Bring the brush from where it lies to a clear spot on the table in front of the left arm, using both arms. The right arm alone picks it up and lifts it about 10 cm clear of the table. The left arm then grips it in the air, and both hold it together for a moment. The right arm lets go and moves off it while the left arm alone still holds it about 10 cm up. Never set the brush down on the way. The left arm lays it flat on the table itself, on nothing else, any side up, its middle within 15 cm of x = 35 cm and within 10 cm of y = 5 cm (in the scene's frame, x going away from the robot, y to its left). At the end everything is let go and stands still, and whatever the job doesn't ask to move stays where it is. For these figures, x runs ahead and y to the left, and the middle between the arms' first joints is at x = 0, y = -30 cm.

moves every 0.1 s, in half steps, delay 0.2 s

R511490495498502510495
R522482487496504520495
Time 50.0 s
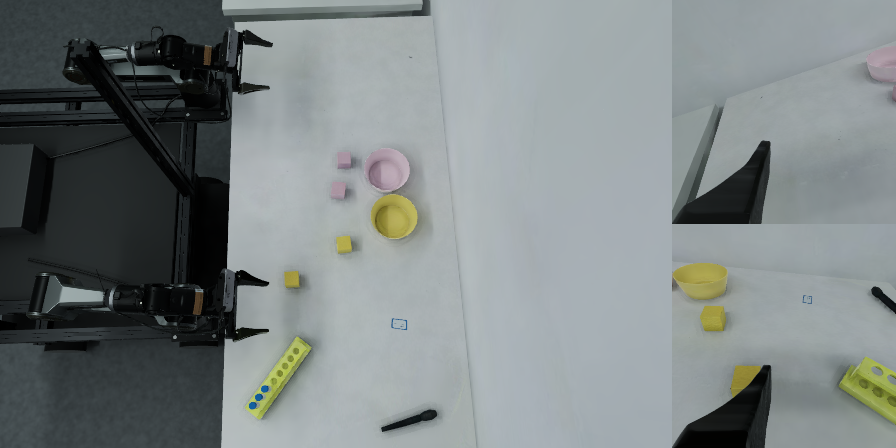C573 R462793294591541500505491401100 L459785446596526502493534406100

R560466468493508535492
R597450452488510544494
R628456434489506546491
R641468425491502545494
R643490420495498538492
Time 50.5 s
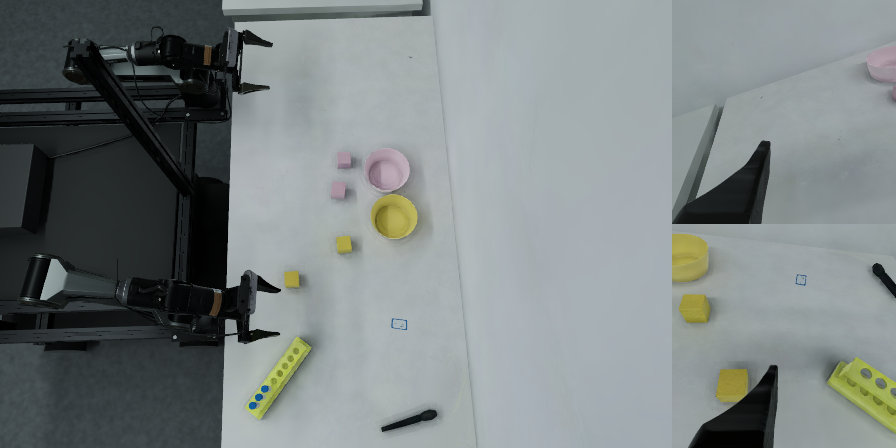C573 R471790289578562495503488401089 L459785446596526502493534406100

R639504415498496537494
R632518412502492535491
R627524410504490534494
R623528407505490529492
R620534404506488526494
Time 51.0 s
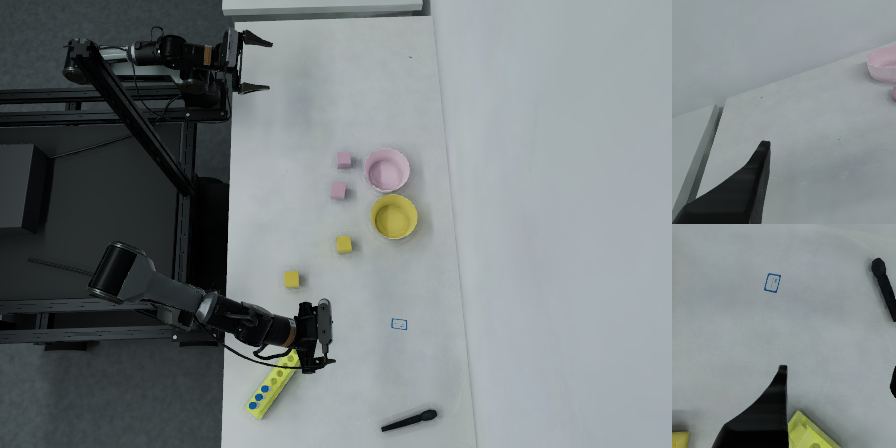C573 R498789275559580494508487401077 L459785446596526502493534406100

R615542403507486523500
R612548402506486521500
R605556401507484519500
R600562401509484518500
R583570407506484517500
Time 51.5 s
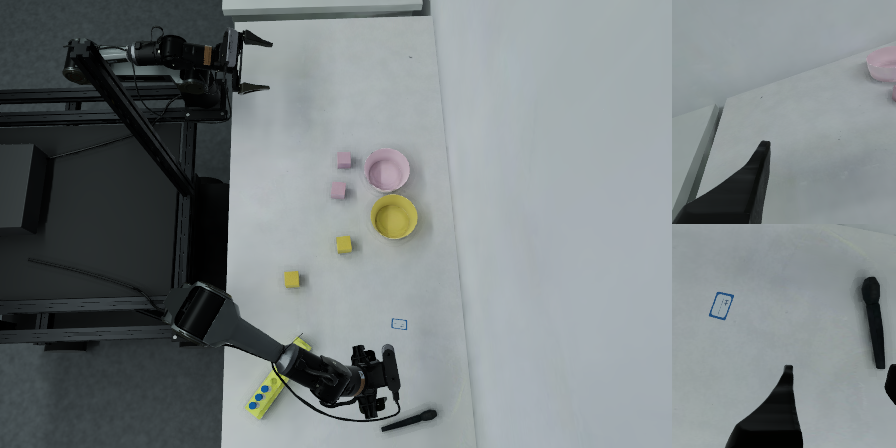C573 R527798253543590503519494402069 L459785446596526502493534406100

R572574415504484513500
R546562439503488510500
R526548458502490508500
R507526479500494504500
R501508488
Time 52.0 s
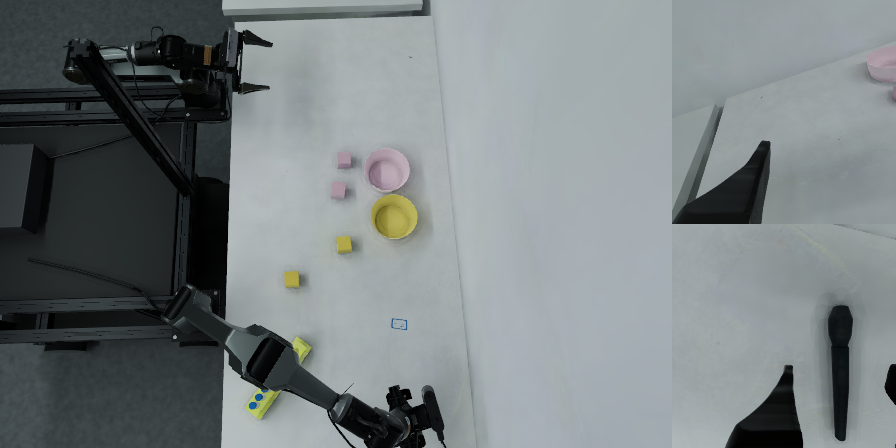C573 R544813236534593510528500404069 L459785446596526502493534406100

R496500493
R496496493
R496498493
R496498493
R496498493
R497500495
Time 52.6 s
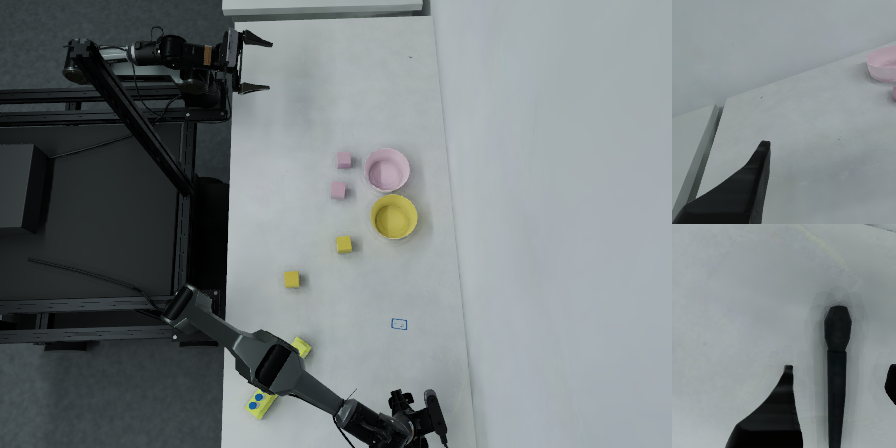C573 R545815235533594511530501405069 L459785446596526502493534406100

hold
hold
hold
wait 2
R500506500501500502484
R501512497501500502484
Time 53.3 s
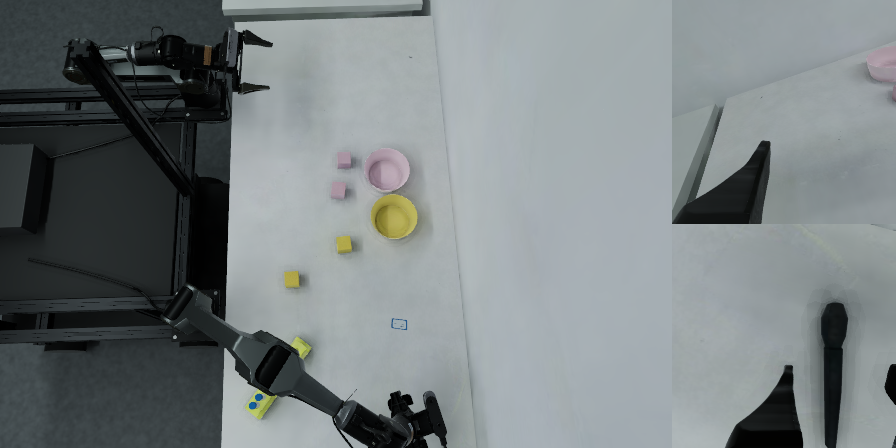C573 R544815234533594511530501405069 L459785446596526502493534406100

R500514496503502501492
R500516496503502501492
R500516496500502500492
R503514496
R505516497500502500492
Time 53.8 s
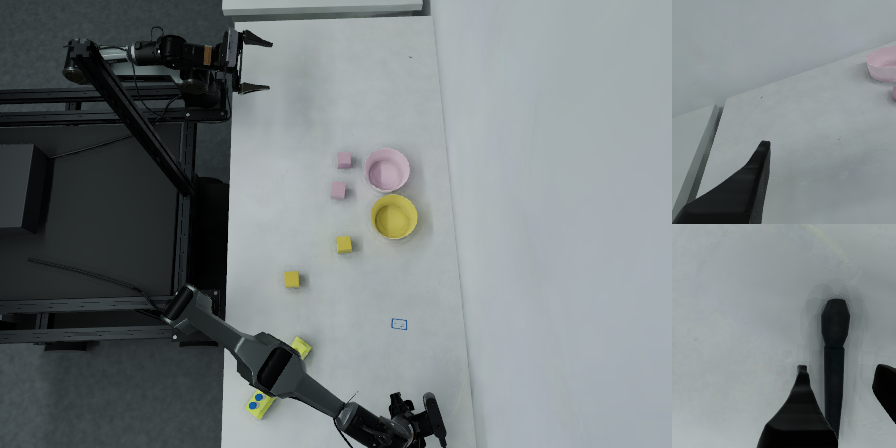C573 R544817234532594511530502405050 L459785446596526502493534406100

R505520497502502499492
R506520499
R505516497
R510514497
R508516498
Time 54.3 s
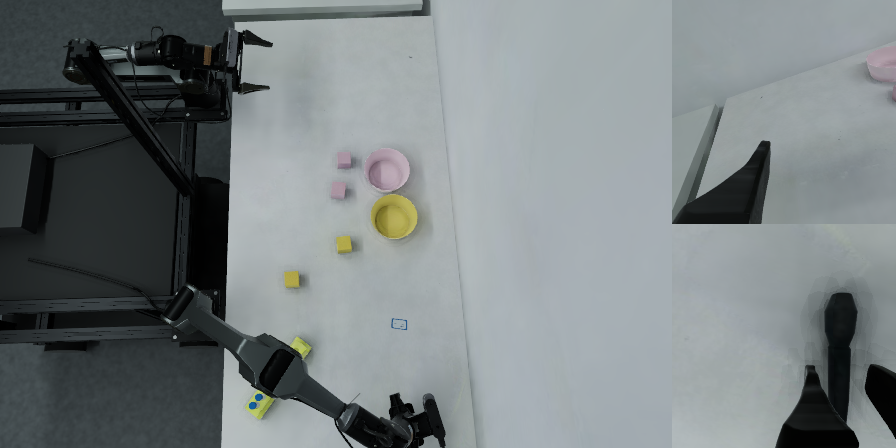C573 R544820233530594512529503404038 L459785446596526502493534406100

R509518500500502500500
R512516501
R512516501
R509516504
R510518506
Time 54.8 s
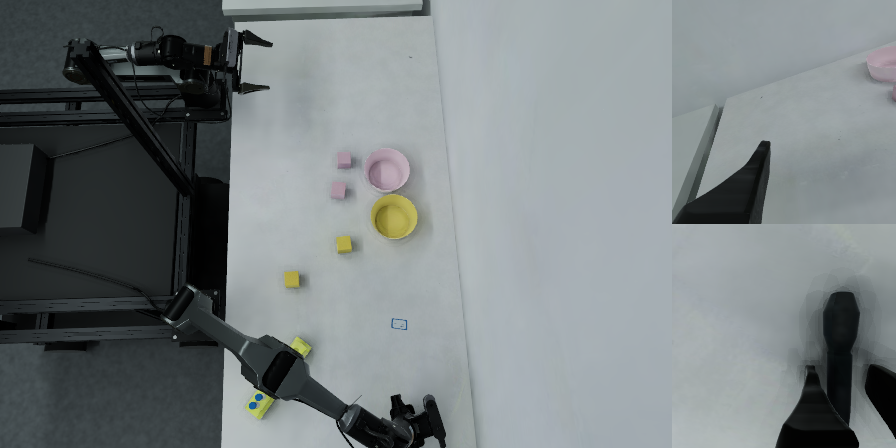C573 R545824232531594511529502404038 L459785446596526502493534406100

R511522508
R511526508
R509530509
R500500500500500500500
R500500500
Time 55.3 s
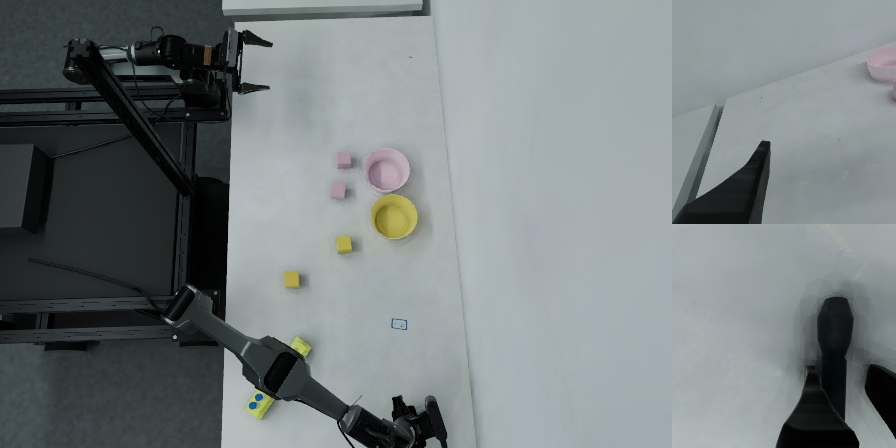C573 R546824232532594511529501404038 L459785446596526502493534406100

R499504503
R501504506
R501502506500500500482
R501500506500500500482
R501500506501500502471
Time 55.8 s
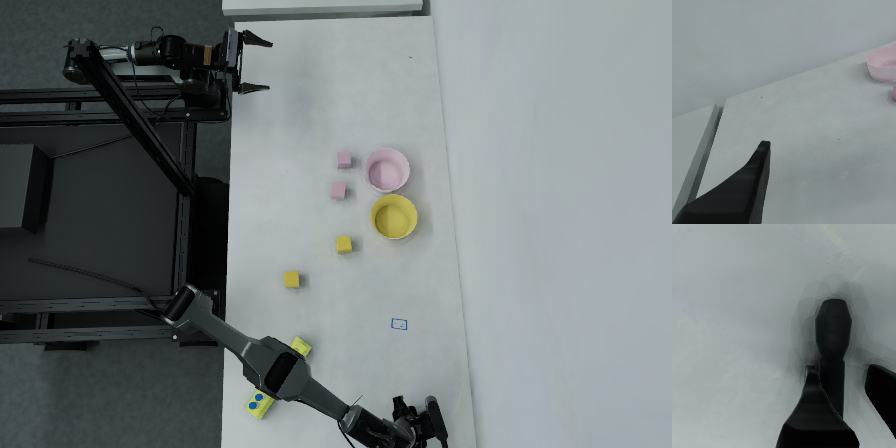C573 R546824232532594511530501404038 L459785446596526502493534406100

R501500506501500502479
R501500506501500502484
R503500505500500500484
R503500505500500500484
R502500504
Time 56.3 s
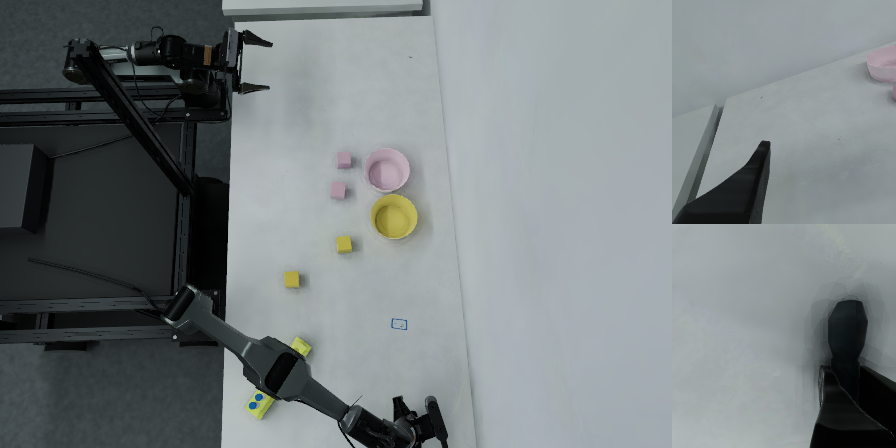C573 R546824232532594511530501405017 L459785446596526502493534406100

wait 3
R500484504503502496490 L503498492496502506500
R499468507504504496490 L504496487490504512500
R496424518511506490490 L511492472482508522492
R496382527516510483490 L517486462476510528492
R490356556523510479490 L523484453471512532492
R485350572528510479490 L526484449468510534495
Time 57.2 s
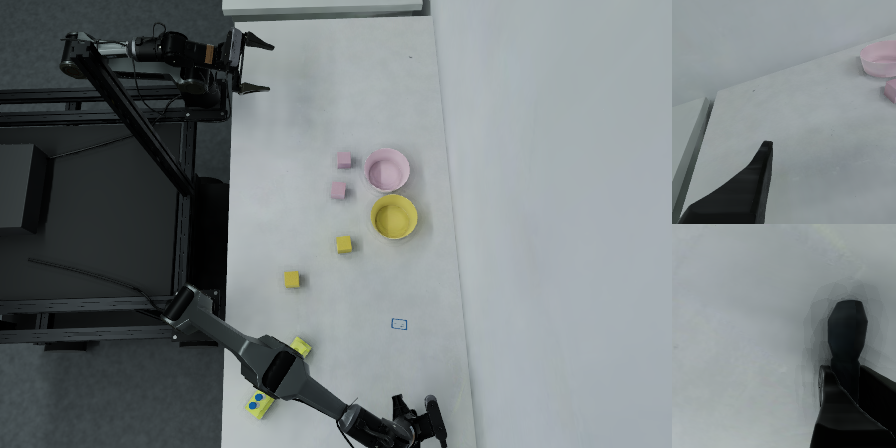C573 R545819233533594512528503404017 L460785443594534498488529405095

R481382606534506487490 L530486445468510534494
R478416631539504494490 L531488442467510537495
R478450652540500500490 L534490438467510537493
R479468669541498502490 L537490435469512536495
R483476667538498501490 L538492434469512536494
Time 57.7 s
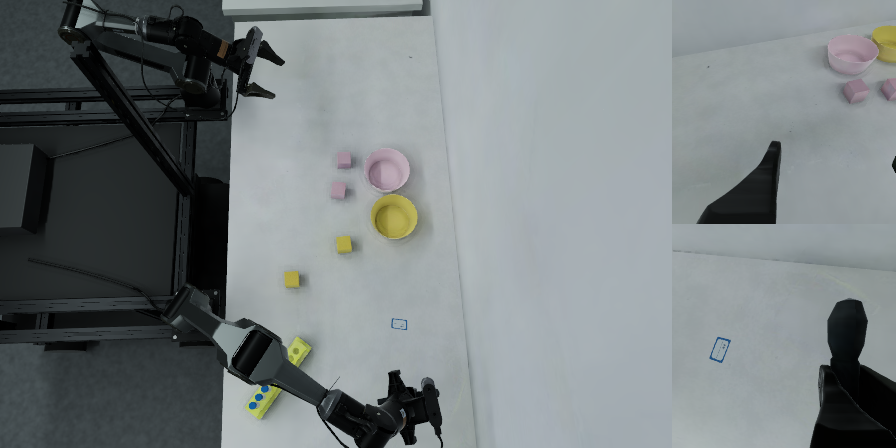C573 R542797247542587525523516404017 L464783435584552485478507403086

R486478664536500500490 L541492435470510535500
R486482659535502498490 L543494434470510535494
R484484660535502498490 L544494431470510535495
R483486658533502499490 L545496428468512534493
R480486657534502501490 L545496424468512534495
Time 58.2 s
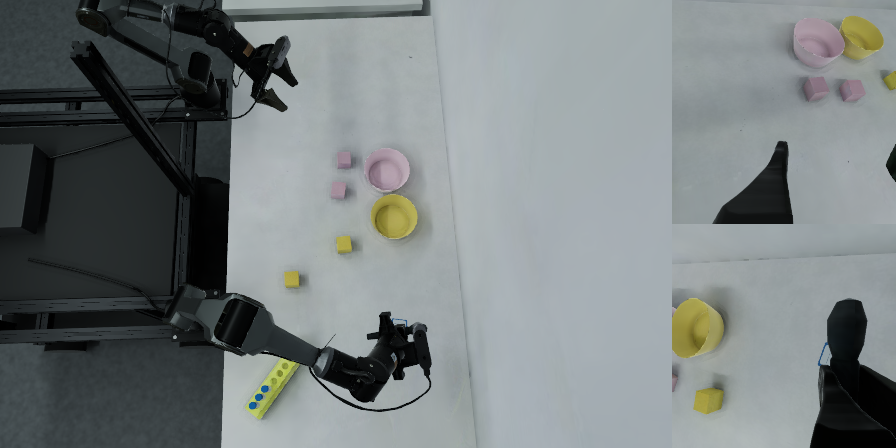C573 R537794285536579549523543413017 L473782421565568465473478406076

R479486656532504502490 L545498424468512534500
R478486657532504502490 L546498426468512534500
R475488656532504502490 L546500426465514533500
R472488655532504502490 L545500424465514533500
R470486654530506503490 L544502427464514531500
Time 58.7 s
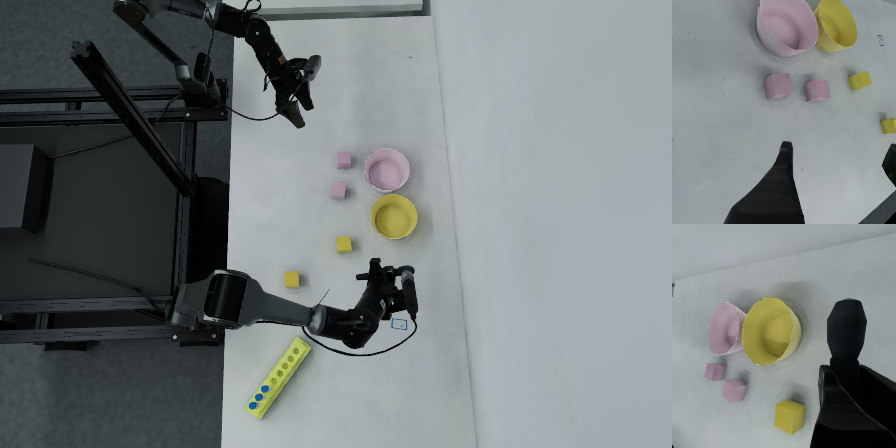C573 R531794318533569565521562424017 L483784407543573447477452415070

R469484652530506503490 L544502427464514531500
R466484651529506504490 L545504428463514530500
R463484650529506504490 L545504428463514530500
R462484640524506504490 L540502433464512527500
R463484628522506504490 L535502436465512524500
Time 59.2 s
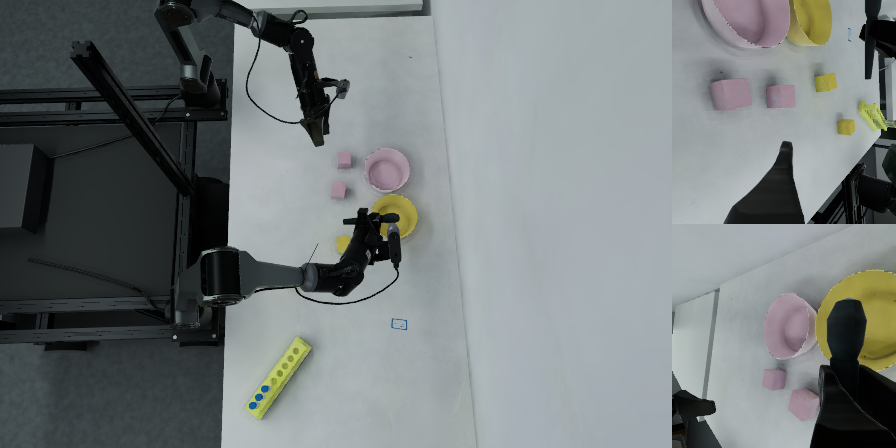C573 R524795348532558575515575436017 L492786395525567430484432429070

R473484594517506503490 L523498448471512519500
R482486563513504500490 L516496461479510513500
R493490530508504498490 L507492474487508506500
R502494508 L501490484492504502500
R504496500 L498492487494504501500
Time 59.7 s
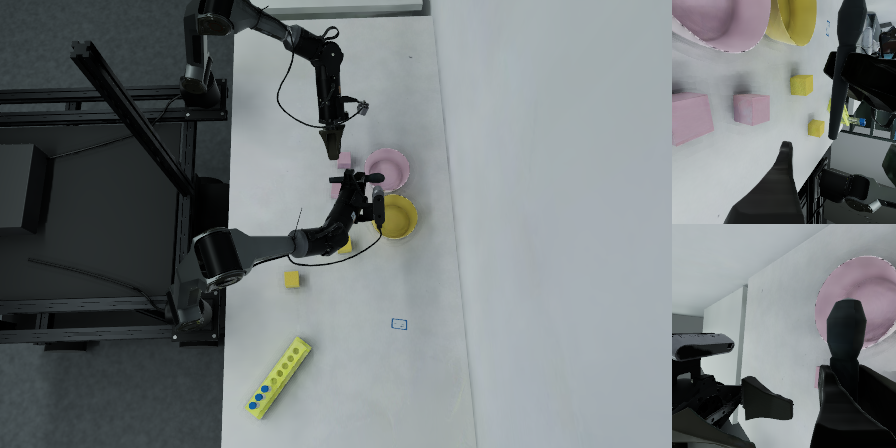C573 R516793374531549582511584446017 L500789385510555417494417444070

R504496498 L496492488494504501500
R504496498 L497492490496504500500
R504496498 L497492490
R502498499 L498494492
R501498497 L497496495
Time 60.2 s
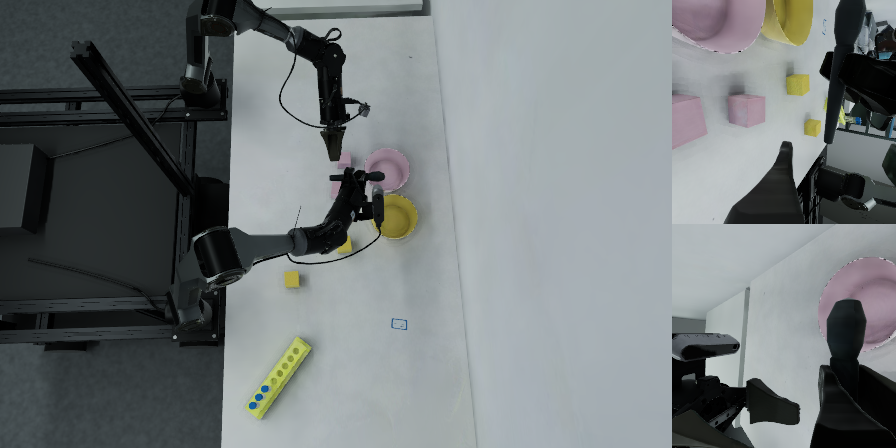C573 R516793374533548582510584447017 L500789384509554416494416446070

hold
hold
hold
hold
L502506490500500500488
L504512478500500500488
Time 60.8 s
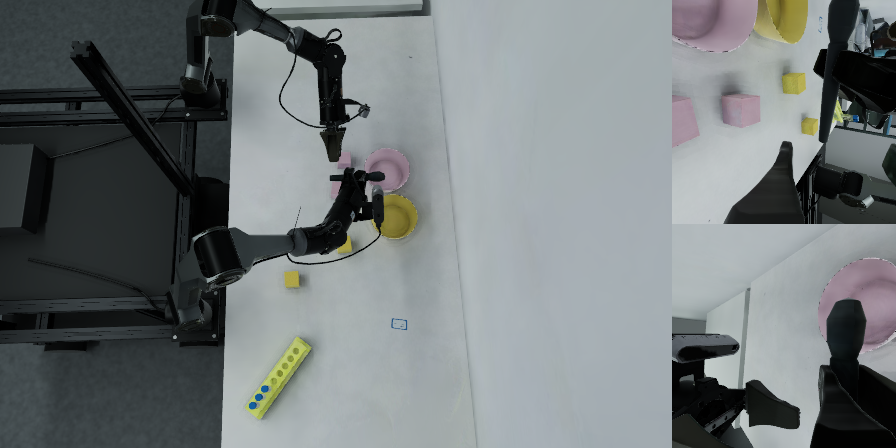C573 R516793374533547582511584447017 L499788383509553415493416447070

L508522462500500500484
L513528455502500499490
L514530457501498497485
L513528460501498497489
L513520471501496497485
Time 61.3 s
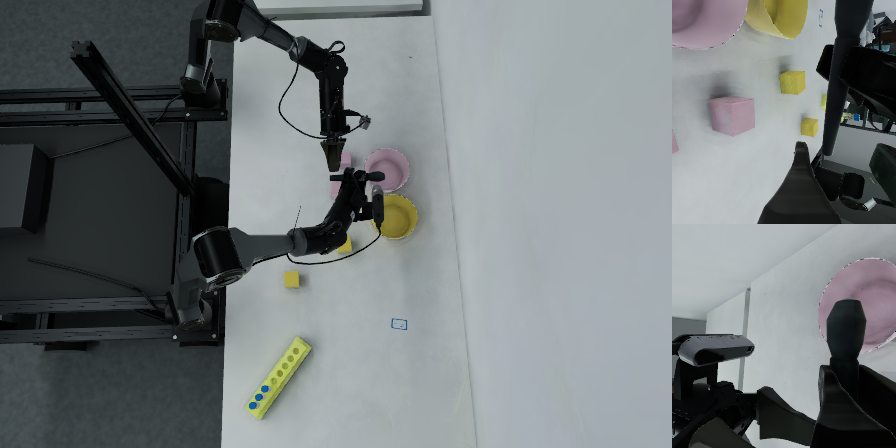C573 R516793374533547582511584447017 L499791378506552415493415447050

L511514481504496498490
L510508493504496498464
L508504498502496499469
L507504501502496499483
L505504502502498499489
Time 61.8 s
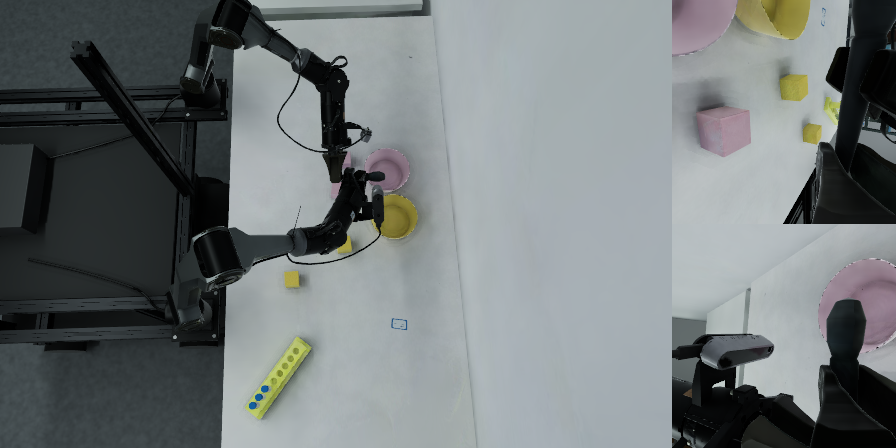C573 R516793374533547582511584447017 L500794371506552415492415447015

L506504504502498499489
L506502504502496499489
L506502504
L505502502
L505502502
L505502502
L504502503
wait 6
R499500503500500500532
R499500503500500500532
R500500500500500500525
R500500500500500500505 L488496495497506504490
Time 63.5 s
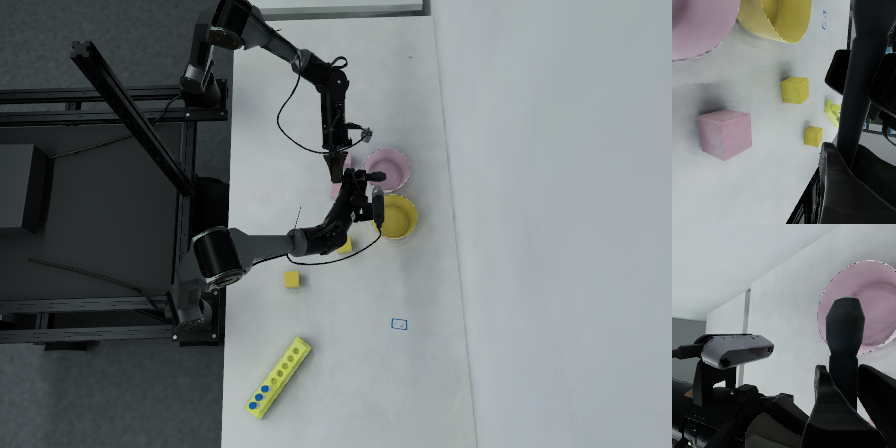C573 R516793374533547581511584447033 L501795371509553416492416446012

L487496496497506504490
L489496496496506502490
L492498497
R497494490498500501500 L495498498
R492490479496500502500
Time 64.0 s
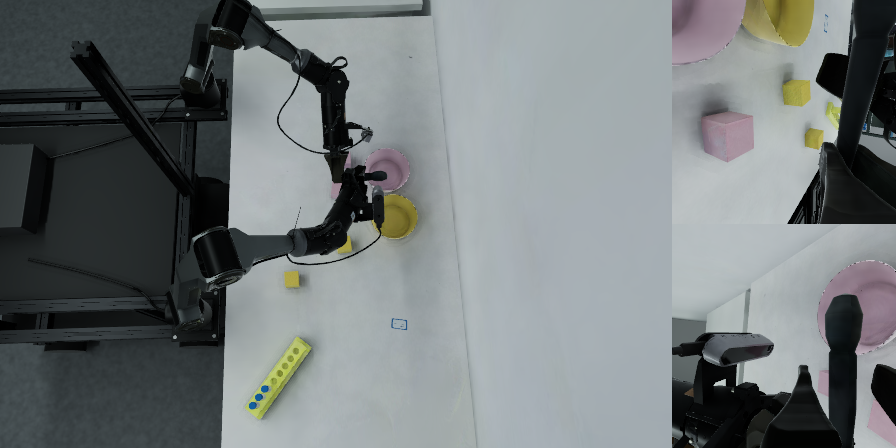C573 R516793374533547581511584447048 L501795371508553416493416446012

R480478456492502502500
R474470435488504504500
R468464418487504504500
R465464412485504505500
R462472416485504505500 L499500521505498502490
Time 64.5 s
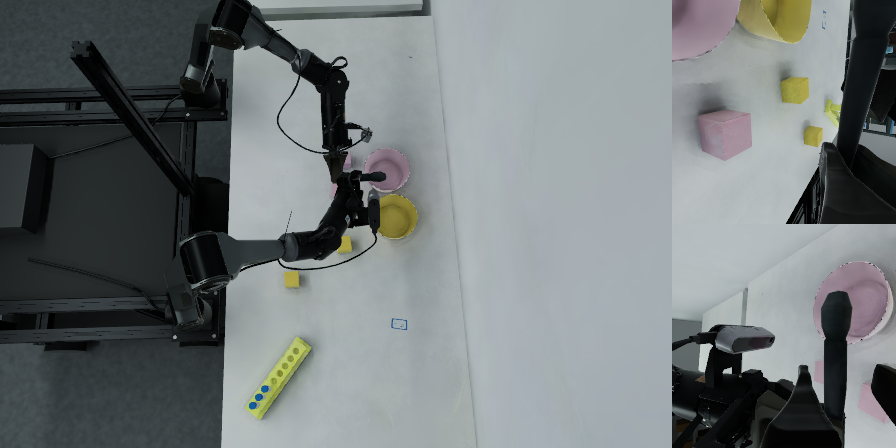C573 R513788367534550579510582444048 L501795371508553415492416447012

R464476419485504505500 L496500540510498502490
R472486440488502504500 L489500590523496502490
R480492456491502504500 L482494630534494501490
R490500476 L478490657543492501490
R495502485 L472490668546490502490
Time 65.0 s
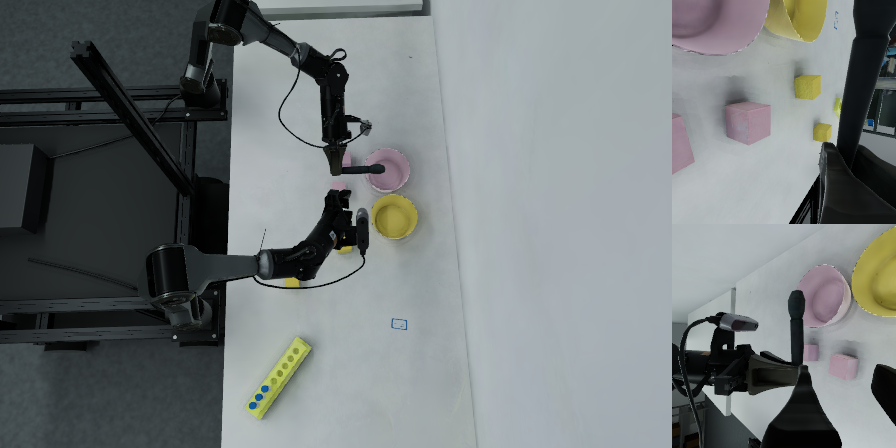C573 R507781353535557574507578437048 L500796377507557418493418443012

R500504491 L467494671548488503490
R501504493 L464496670551486504490
R501504493 L462498671554484504490
R501504493 L462502671555484504490
R500504496 L461520669558484504490
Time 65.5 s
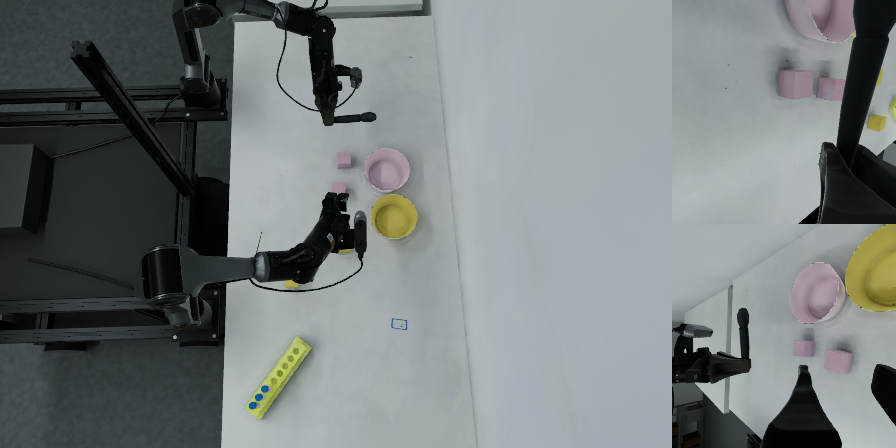C573 R505780351534559573506577436048 L495793413512581442499442419012

L462536666560484508490
L469572648559484511490
L476600631557486512490
L488608602548488507490
L495606579539492507490
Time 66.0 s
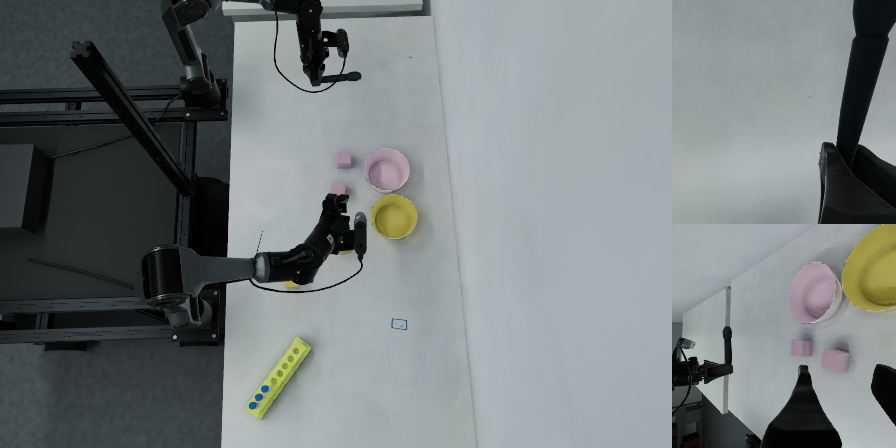C573 R505781350534559573505576436048 L486800445508597477508477403012

L502586553528494502490
L504568536520496499490
L507550519512498496490
L509540509507498496490
L509528504
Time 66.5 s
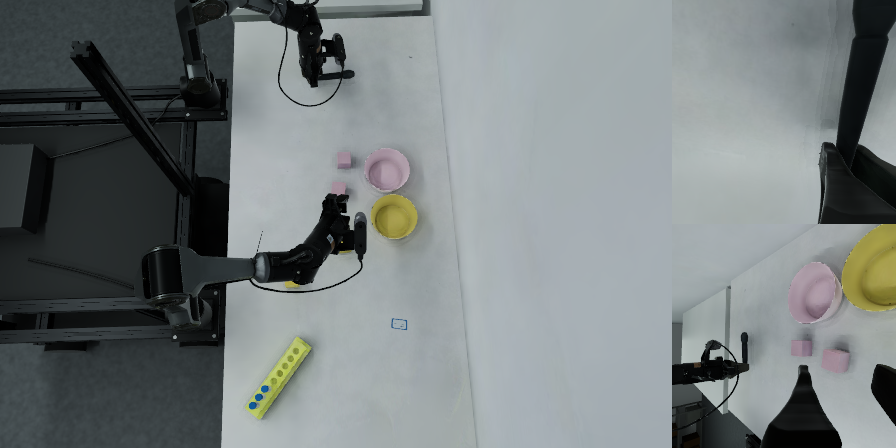C573 R505781350534559573505576436048 L483819457502600498513498401012

L508520503
L508512503
L507508501
L504506500
L503506501
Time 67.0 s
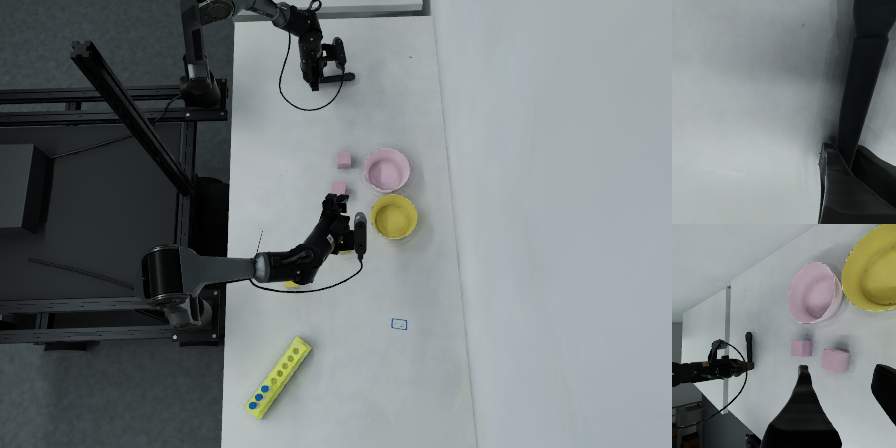C573 R505781350534559573505576436048 L484823458503600500513499401012

L503506501
L503506501
L503504501
hold
hold
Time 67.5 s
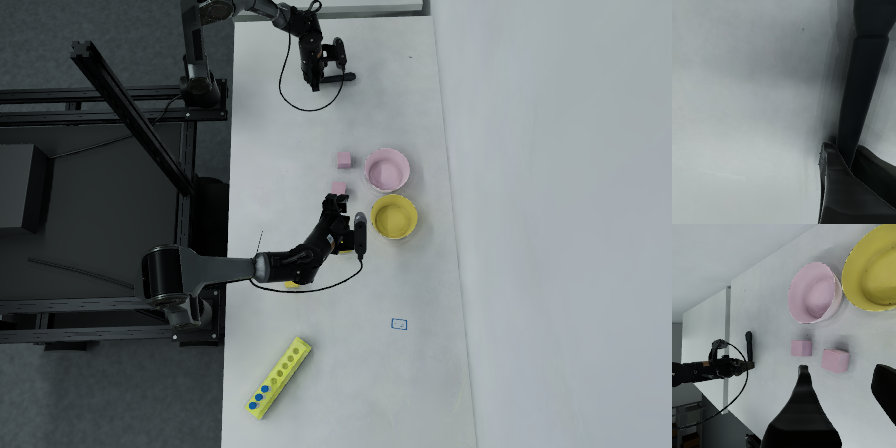C573 R505781350534559573505576436048 L484823458504600500514500401012

hold
L500502500500500500534
L500502500500500500534
L498502501500500500525
L497502504500500500507
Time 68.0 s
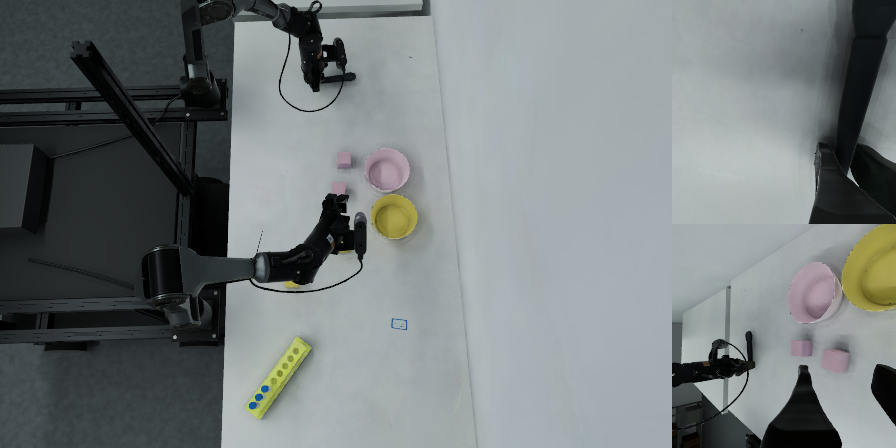C573 R505781350534559573505576436048 L484823458504600501514500401019

L500500500
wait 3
L499480503
L499460503501500497500
L498418501501500493500
L504376503501500488500
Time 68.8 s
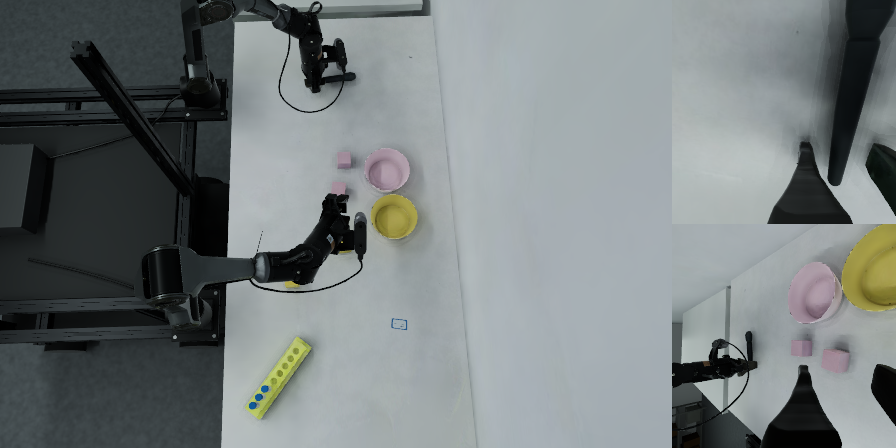C573 R505781350534559573505576436048 L485823457504600501513500401044

L508376503501500488500
L508394503502500490500
L504434503501500493500
L502460504
L502474504
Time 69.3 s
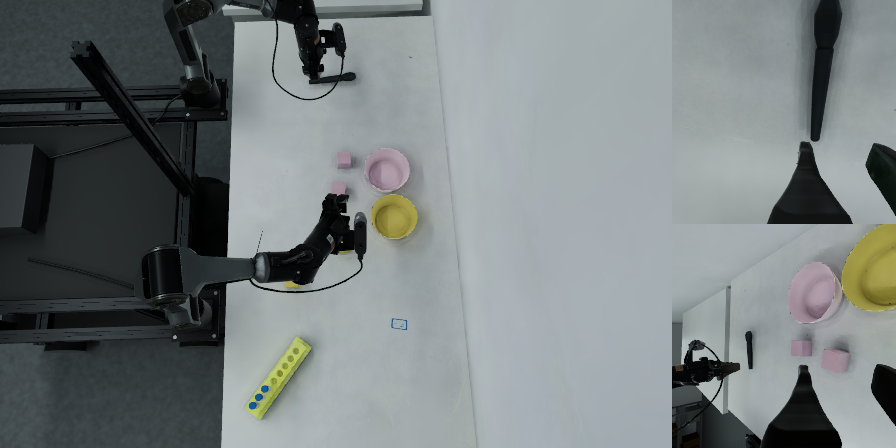C573 R505781350534559573505576436048 L485807457508600501513500401044

L504476503
L504476504
L504480504
L502488504
L501496502
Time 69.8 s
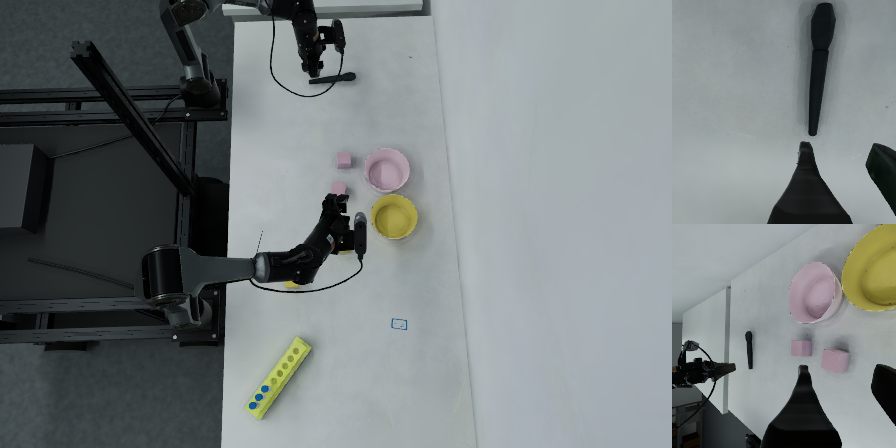C573 R505781350534559573505576436048 L485804457510599502513500401044

hold
hold
hold
hold
hold
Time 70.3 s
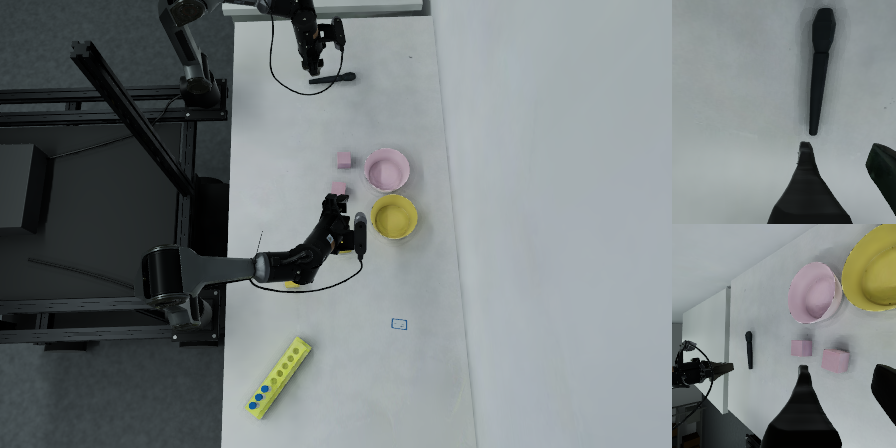C573 R505781350534559573505576436048 L485803458511599502513500401044

hold
hold
hold
hold
hold
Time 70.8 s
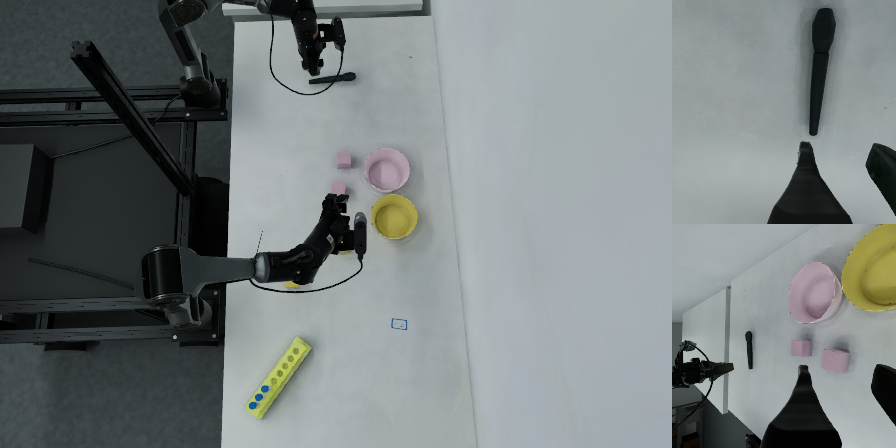C573 R505781350534559573505576436048 L485803458511599502513500401044

hold
hold
hold
